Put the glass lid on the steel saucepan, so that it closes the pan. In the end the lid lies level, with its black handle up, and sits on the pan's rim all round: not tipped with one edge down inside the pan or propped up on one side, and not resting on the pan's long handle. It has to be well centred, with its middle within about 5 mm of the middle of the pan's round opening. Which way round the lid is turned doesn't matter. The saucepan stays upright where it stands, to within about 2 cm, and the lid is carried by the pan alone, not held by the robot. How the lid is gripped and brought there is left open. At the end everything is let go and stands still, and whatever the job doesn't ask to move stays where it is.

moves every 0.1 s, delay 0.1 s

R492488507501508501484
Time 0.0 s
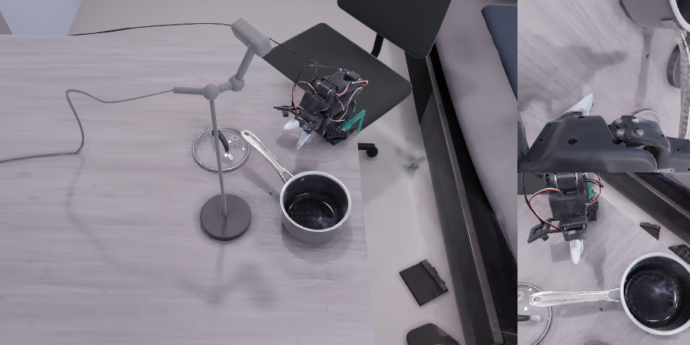C555 R520722428464585462560552560115

R482475515501516502484
R473471519503520502470
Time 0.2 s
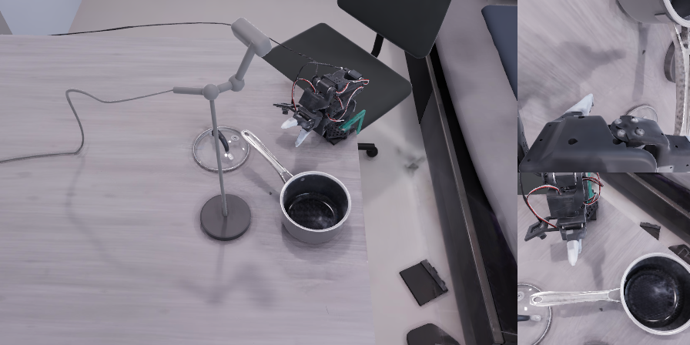C555 R518718429461585464563553557107

R468473519504520501479
R465479514504515501469
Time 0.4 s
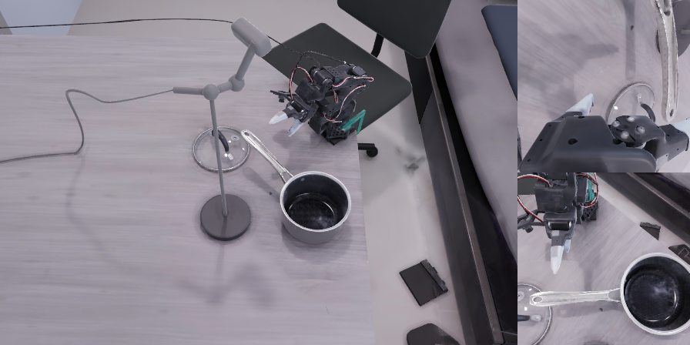C555 R513712433456585472569552550089

R465484510504510501479
R467487509504508500487
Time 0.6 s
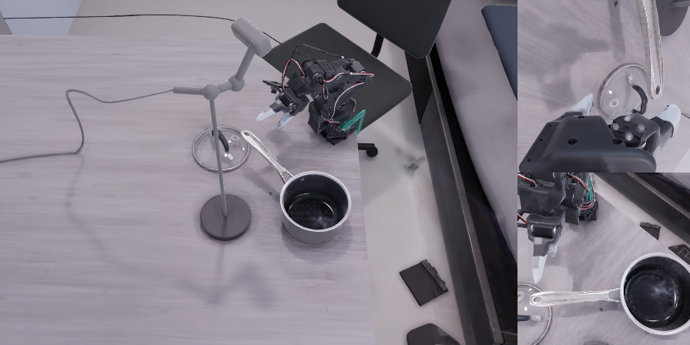C555 R506708435453586479573551545071

R465491507504505500484
R464497505504503500486
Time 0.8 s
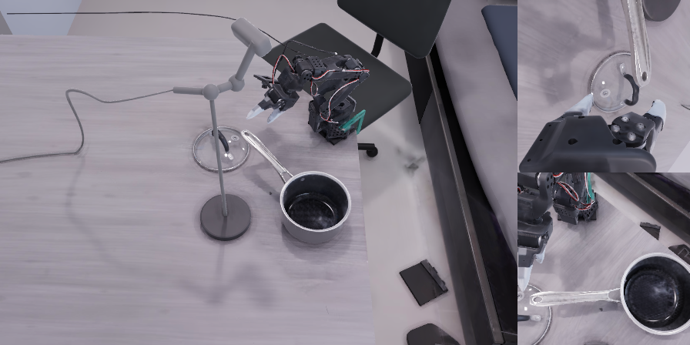C555 R499706436452586483574550544062

R466499504504502500490
R477499504
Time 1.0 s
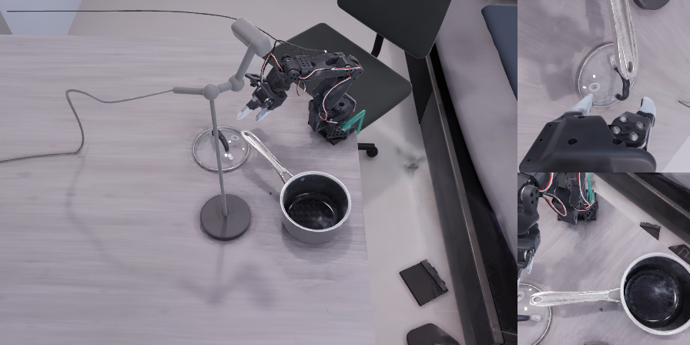C555 R494705437452586485575549545053

R483504503502501501493
R483506501501500502493
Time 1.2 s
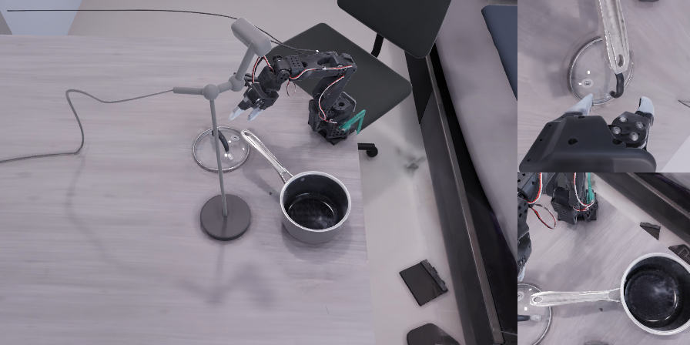C555 R489706437452587487575548546051

R485507501501500501495
R487505502501500501500
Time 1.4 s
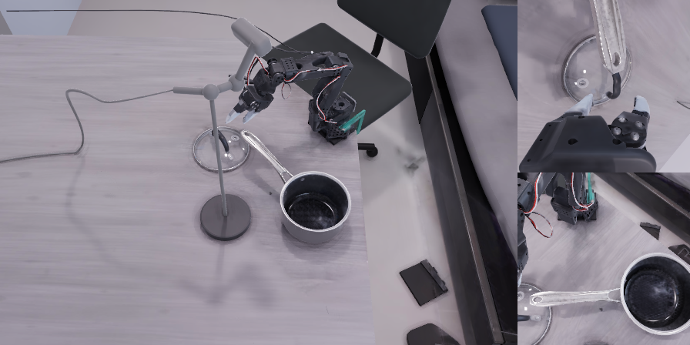C555 R485708437452587487574548547045

R489504501
R490503501501500501500
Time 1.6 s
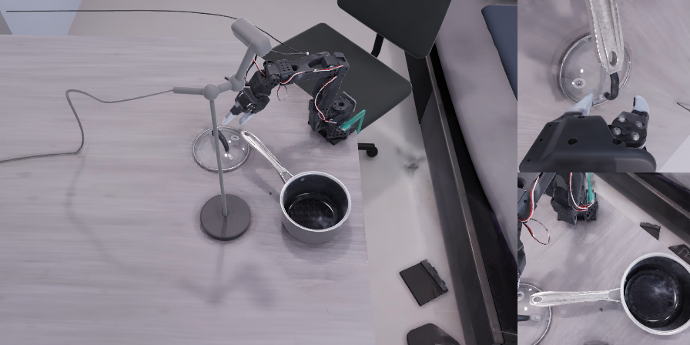C555 R483709436452587488574547548045

R491502502
R492502502
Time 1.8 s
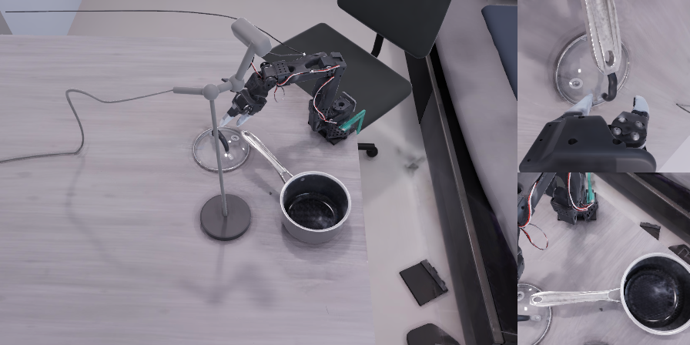C555 R481710436452587488573547549045

R492502502
R492501502501500501500
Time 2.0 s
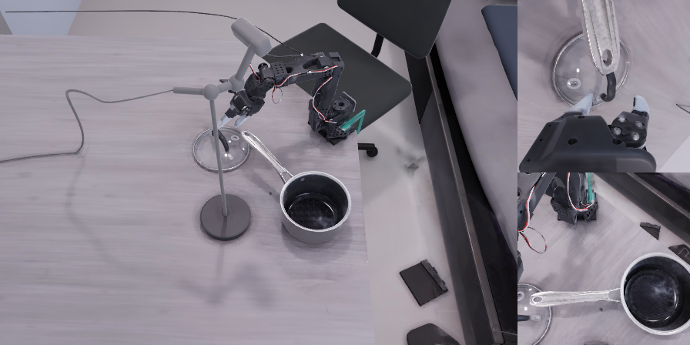C555 R481710436452587488573547549045

R495500503
R497499502
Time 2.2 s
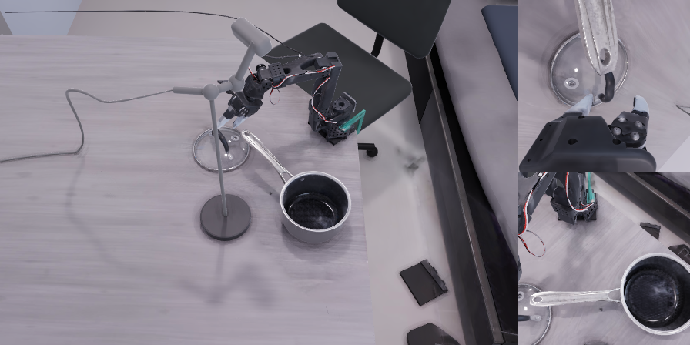C555 R479711436452587488573547550045

R497498502
R498498502
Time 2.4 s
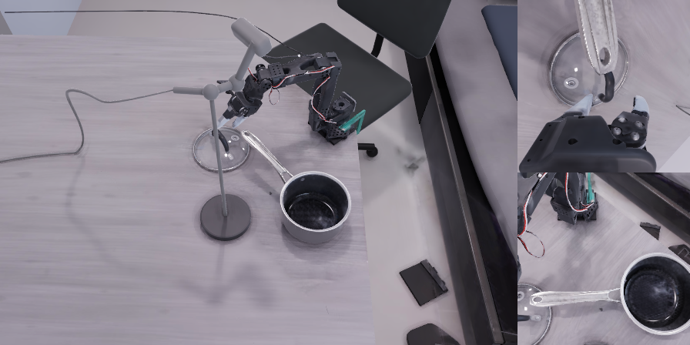C555 R479711436453587488573546551045

R498498503
R498498503
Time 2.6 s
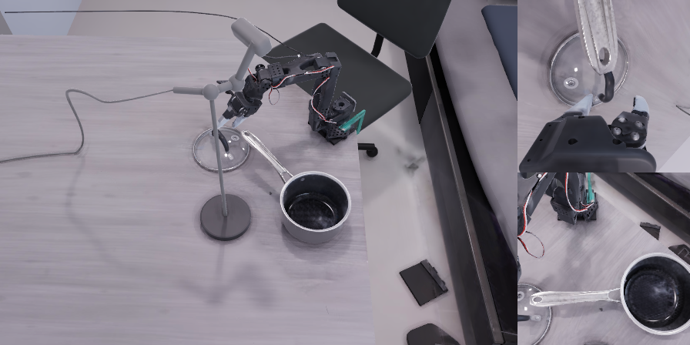C555 R479711436453587488573546551045

R498498502
hold
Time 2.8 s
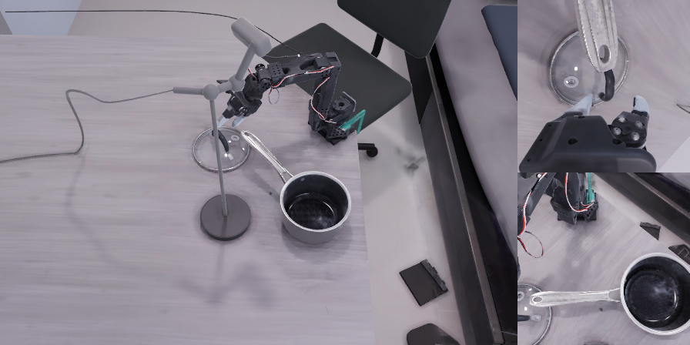C555 R479711436452587489573546550045

R499498501
hold
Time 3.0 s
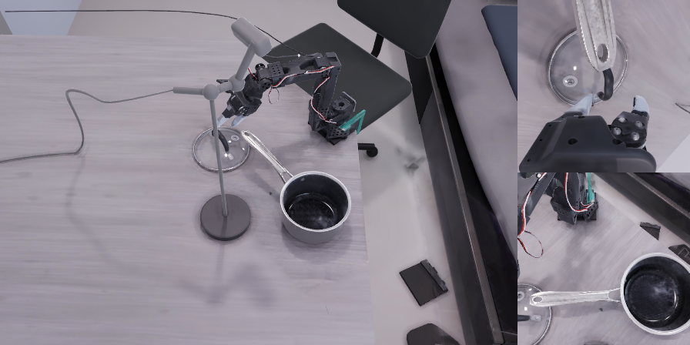C555 R479711437452587489573547550045

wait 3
R495507498
R491513497
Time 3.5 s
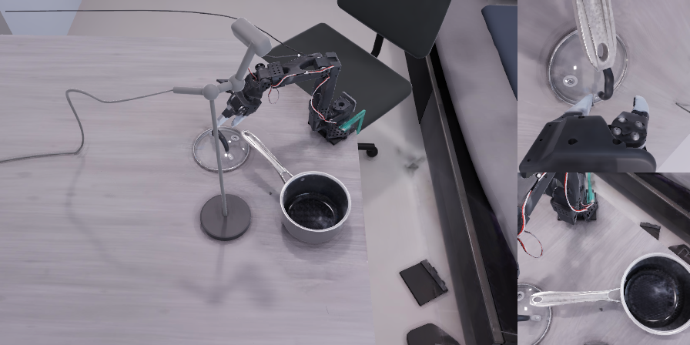C555 R478711437451586489573548550045

R492515496
R493512497500499499500
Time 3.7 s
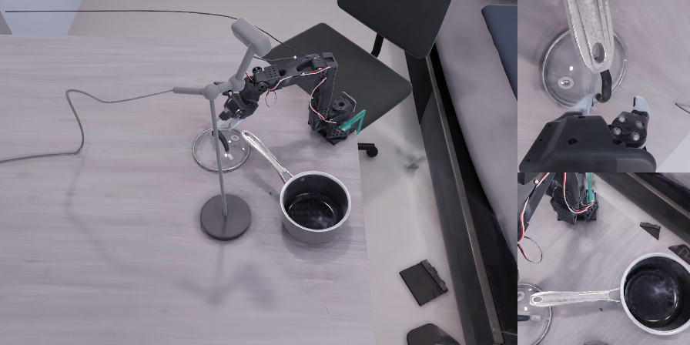C555 R477713436451586489572548550045

R495510497
R496508497
